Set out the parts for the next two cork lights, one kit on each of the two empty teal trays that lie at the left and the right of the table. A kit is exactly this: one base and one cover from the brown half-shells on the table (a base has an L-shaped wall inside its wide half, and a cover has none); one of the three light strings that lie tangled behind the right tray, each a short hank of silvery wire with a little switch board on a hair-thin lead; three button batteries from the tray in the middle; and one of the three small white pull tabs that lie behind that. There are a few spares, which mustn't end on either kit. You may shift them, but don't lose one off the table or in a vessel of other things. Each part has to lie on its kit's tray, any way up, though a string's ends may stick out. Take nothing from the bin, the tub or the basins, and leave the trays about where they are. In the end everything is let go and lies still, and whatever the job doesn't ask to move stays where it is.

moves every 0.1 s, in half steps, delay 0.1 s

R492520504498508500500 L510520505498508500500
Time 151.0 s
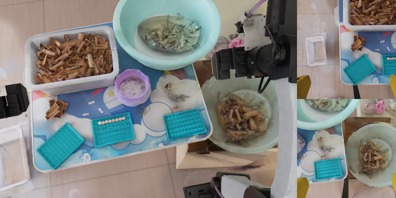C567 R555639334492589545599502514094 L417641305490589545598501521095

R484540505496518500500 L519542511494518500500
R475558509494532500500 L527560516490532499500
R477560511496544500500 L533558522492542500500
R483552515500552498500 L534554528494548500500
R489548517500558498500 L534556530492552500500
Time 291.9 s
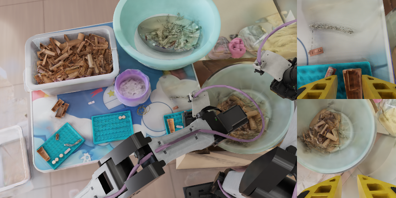C567 R590668333512595529557469576017 L537713321486581556598504519029

L452448491508516492500
L456450501513520485500
L446462505513520485500
L447462511513522485500
L455464513513524481500
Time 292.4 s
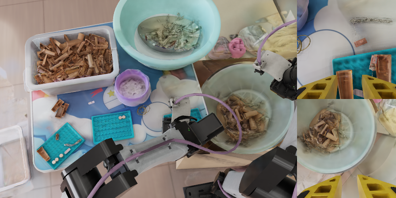C567 R590668333512595529557469576017 L520709315488580559599508508029

L451468507511526483500
L451470507511528483500
L453470511513530483500
L453472511513532483500
L453472511513532483500
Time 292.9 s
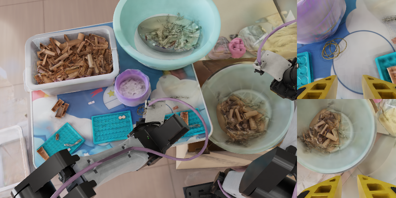C567 R590668333512595529557469576017 L502707314497578563600507496029

L455470511513534481500
L457470511513536481500
L455470513513538483500
L457470513515538483500
L457472513515540483500
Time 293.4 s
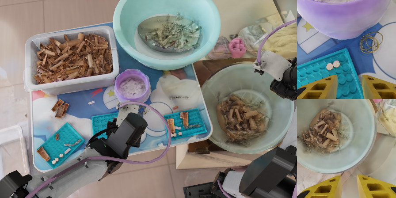C567 R590668333512595529557469576017 L483707314507576565599505484029

L457472511515542483500
L457472513517542483500
L457470511517544485500
L459470512519546485500
L459470512519548485500
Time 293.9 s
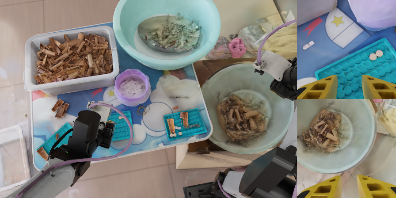C567 R590668333512595529557469576017 L464707314517574565596503472029

L459470512521550485500
L459470512521550485500
L459474510521550487500
L467478508517550487500
L465474516519548487500
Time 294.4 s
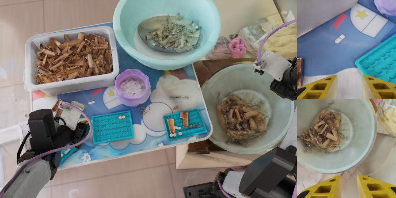C567 R590668333512595529557469576017 L446707315528571564591500459029

L459468520521548487500
L469468518521542487500
L467472514519540487500
L463474512519540485500
L451478515517536485500
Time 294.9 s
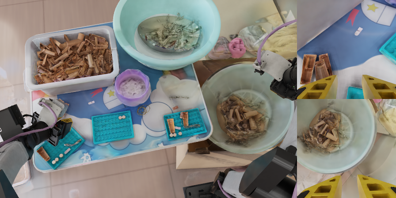C567 R590668333512595529557469576017 L432707318540569561584500445029

L453480515517534485500
L483478509517528485500
L492478508515524483500
L494478508515522483500
L485478513513516483500
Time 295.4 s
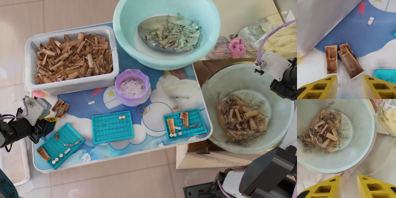C567 R590668333512595529557469576017 L421708320549567556576500435029

L487480515513512485500
L495480512513510485500
L497480514513508485500
L495480516513506485500
L495482518513504485500
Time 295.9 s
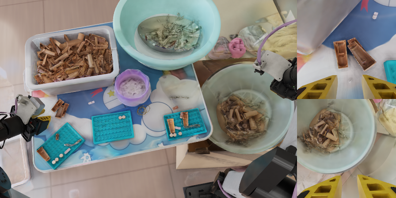C567 R590668333512595529557469576017 L417708321552566554572501431029

L497486520511502485500
L501486520511502485500
L503484518511502485500
L505480516513502485500
L507478514513502485500
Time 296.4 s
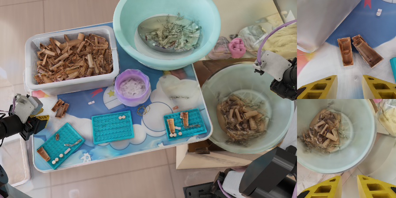C567 R590668333512595529557469576017 L415710322552566554571500430029

L507476514511500485500
L507478514511500485500
L507478512511500485500
L505480512511500487500
L506482508509500488500
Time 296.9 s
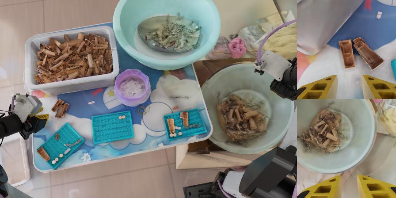C567 R590668333512595529557469576017 L415709323554564555571501430029

L506486506507500490500
L506492504504500494500
L504496500
hold
hold
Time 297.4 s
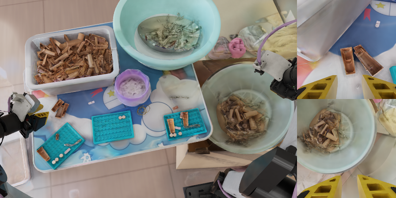C567 R590668333512595529557469576017 L416707324557559557571500430029

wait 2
L506516506
L513526511
L513528509
L517530511
L517528513
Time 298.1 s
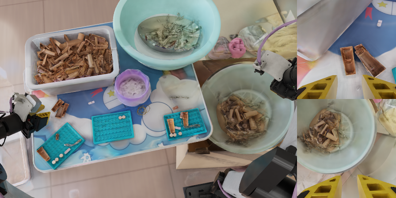C567 R590668333512595529557469576017 L416709325557559558572499431029

L517528513
L513522509
L508514506
L504510504
L506510502
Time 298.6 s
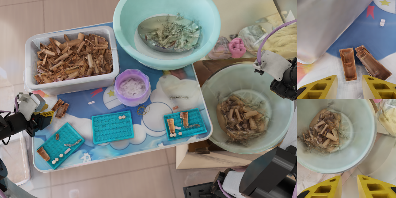C567 R590668333512595529557469576017 L418712327557559558572499431029

L506510500
L506510500
L508514500
L510518503
L508518504
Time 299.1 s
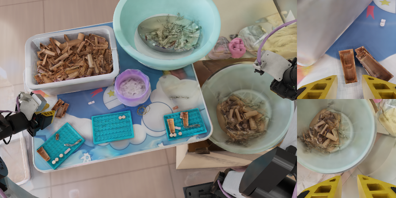C567 R590668333512595529557469576017 L419713327557558558571499430029

L506518506
L504518508
L500514506
L498510504
L496506502
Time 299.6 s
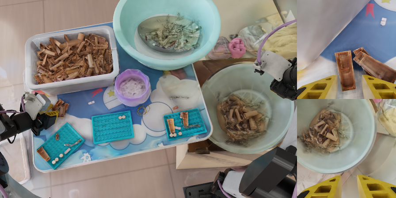C567 R590668333512595529557469576017 L421715328558558557571499430029

L496504500
L496504500
L498504498
hold
hold
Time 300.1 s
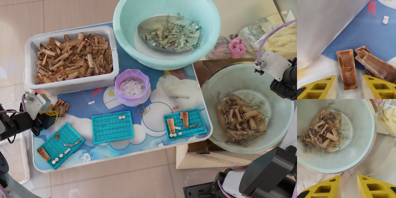C567 R590668333512595529557469576017 L420716328557559557572499430029

hold
L500500500498500500481
L500500500498500500481
L500500498498500500490
L500500498498500500494
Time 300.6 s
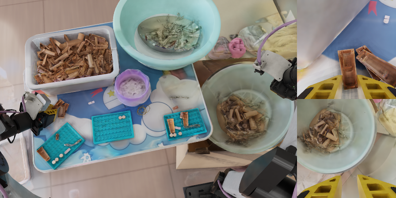C567 R590668333512595529557469576017 L420716328556559557572500430017

L500500498498500500494
L500500498498500500494
L498484504502500502504
L496468506504500504500
L498442504502500502500
L498416502500500500500
L498422506
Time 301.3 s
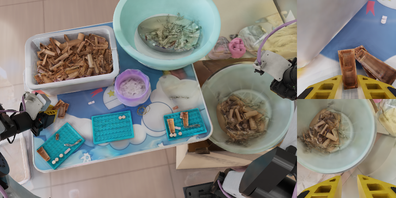C567 R590668333512595529557469576017 L420714327556561556572497430017

L498442508
L500470504
L500480502
L498480506506500500500
L495478510508500500500
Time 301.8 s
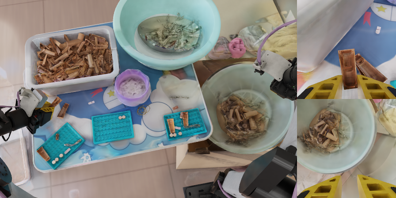C567 R590668333512595529557469576017 L420708327557561555572497430017

L495478510508500500500
L495480510508500500500
L498482508506500500500
L500488504
L500494502
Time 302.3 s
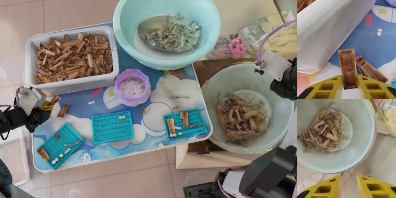C567 R590668333512595529557469576017 L420706328556561557572499430016

hold
hold
hold
hold
hold
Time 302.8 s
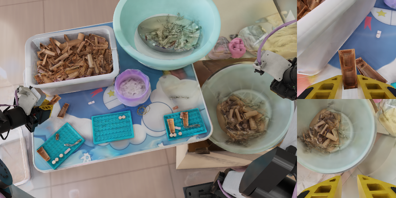C567 R590668333512595529557469576017 L420705328556560557572499430016

hold
L507504490500488500500
L515504479500474502500
L520504471500462502500
L513500477500454506500
L502500492501448510500
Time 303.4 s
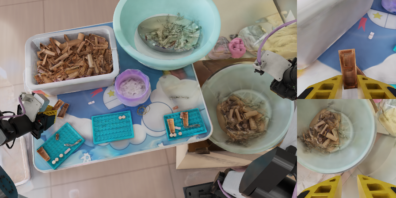C567 R590668333512595529557469576017 L425705323552559562578496438016

L496502496499444510500
L492502496499440510500
L488500497500438508500
L486498495502436508500
L484498495502434508500
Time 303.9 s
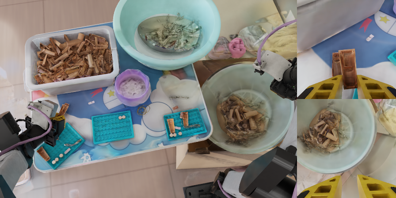C567 R590668333512595529557469576017 L431705318532562572592495462016

L482498493502432508500
L481496491502432508500
L479496489502430508500
L477498487502428508500
L475500482502426508500
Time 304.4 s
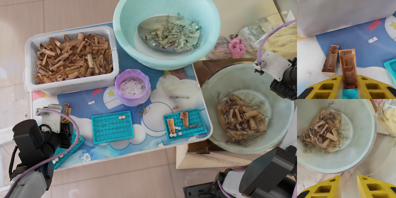C567 R590668333512595529557469576017 L436704314510564577600496491016

L471502478502426506500
L469504474500424506500
L468508470498422506500
L468510466498422508500
L466504468500422508500
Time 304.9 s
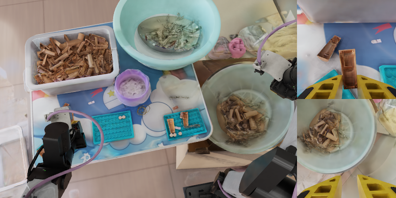C567 R590668333512595529557469576017 L441705311487566574598496521016

L466498472503422510500
L468496472503422510500
L470504472505424510500
L468508472505428512500
L463506474507442514500
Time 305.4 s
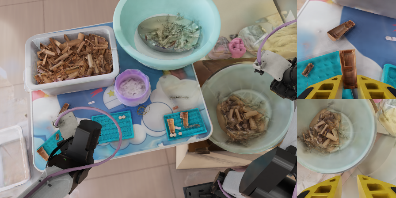C567 R590668333512595529557469576017 L444707307463570561584497554016

L463504480509454515500
L465500486511466515500
L470504492509474515500
L474500494507480516500
L478500499507486516500
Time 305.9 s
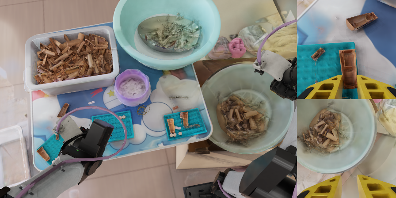C567 R590668333512595529557469576017 L442711304452571551571497570016

L478502501507490516500
L478502499507492516500
L480502499505494516500
L480500495503494514500
L480500493503496514500
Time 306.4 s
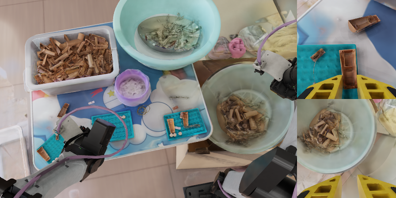C567 R590668333512595529557469576017 L442712305449569551569497573016

L482500493501496514500
L482500493501496514514
L482500493501496514509
L484498493501496512505
L488494497504498508500
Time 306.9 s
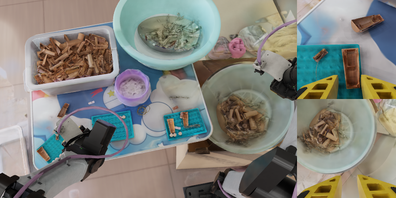C567 R590668333512595529557469576017 L440713304447568550568499573026

L494494502504498504500
L498496502
hold
hold
hold
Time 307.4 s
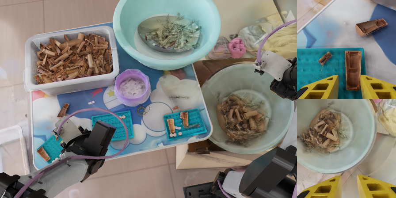C567 R590668333512595529557469576017 L439712304444566550567500574025

hold
hold
R500500500500500500540 L514478497502500498500
R500500500500500500540 L525456491504500496500
R500500500500500500540 L509434481499508490500
R500500500500500500537 L482422469493512486500
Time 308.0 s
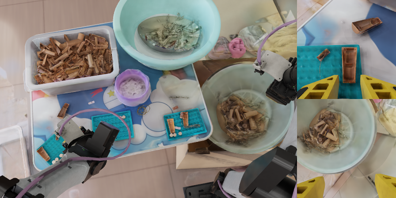C567 R590668333512595529557469576061 L442709304446566552568498573025

R500500500500500500528 L472446466487512491500
R500500500500500500510 L467464454470518492522
L467478446456528493522
L469472446459528490513
L477450453465534484525
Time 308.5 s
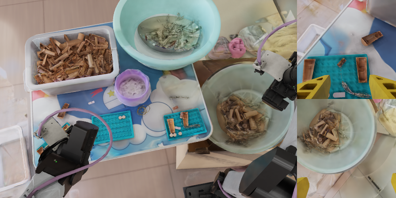C567 R590668333512595529557469576093 L435696298453571552571496570046

L483452455463538482524
L487464457463536484513
L496470460467536484524
L506478466473536486524
L506476470479530487514
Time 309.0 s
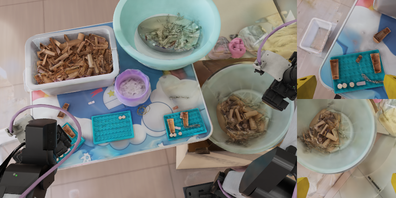C567 R590668333512595529557469576093 L428686291464582545578501562086

L507474478485526487500
L509478487491522487500
L509482488495518490500
L509484490496514492500
L507480490498512492500
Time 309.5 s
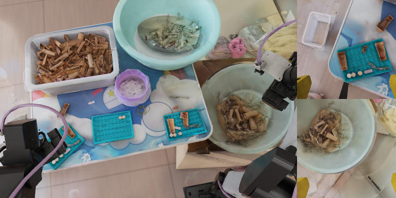C567 R590668333512595529557469576093 L426683287471587540584503555093

L504474494502510492500
L502474494502510492500
L504476496502510492500
L508480498502508492500
L510484501504508494500
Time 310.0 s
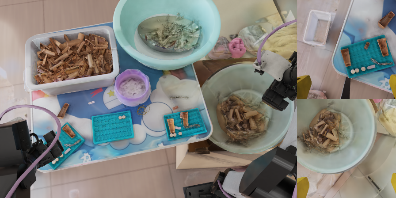C567 R590668333512595529557469576093 L425680285473588538585503553093

L512488503504506494500
L510488505506506494500
L510488505506506494500
L510488507506506494500
L508488504504504494500
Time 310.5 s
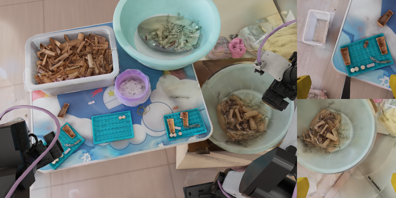C567 R590668333512595529557469576093 L425680285474588539586502551093

L504490504
L502496502
hold
hold
hold
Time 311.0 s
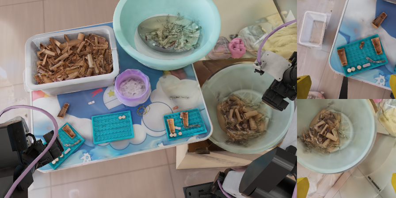C567 R590668333512595529557469576093 L426679285477588541587499550093

hold
hold
hold
hold
hold
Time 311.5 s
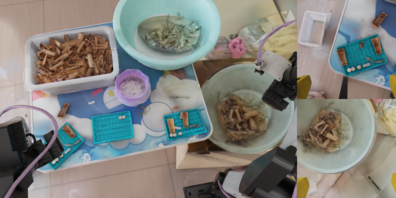C567 R590668333512595529557469576093 L426679285477588541587499550093

hold
hold
hold
hold
hold
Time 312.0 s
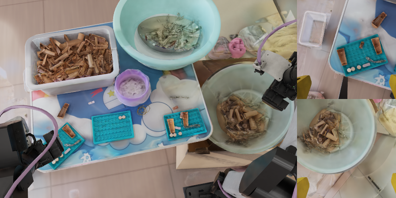C567 R590668333512595529557469576093 L426679285477588541587499550093

hold
